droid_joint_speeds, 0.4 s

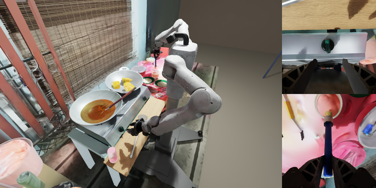R joints 53 -30 -101 -77 -8 -21 31, 378 -633 421, 18 -31 -93, 87 50 0, 15. L joints -5 48 61 -114 131 13 6, 201 420 329, 82 -4 -58, 6 100 1, 56. Camera -119 907 1103, 33 -71 -62, -91 -42 0

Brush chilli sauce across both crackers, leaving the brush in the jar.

[0.32, 0.01, -0.33, -0.30, -0.15, 0.00, -0.04, 1.00, 0.00, 0.00, 0.00, 0.00, 0.00, 0.00, 0.00, 0.32]
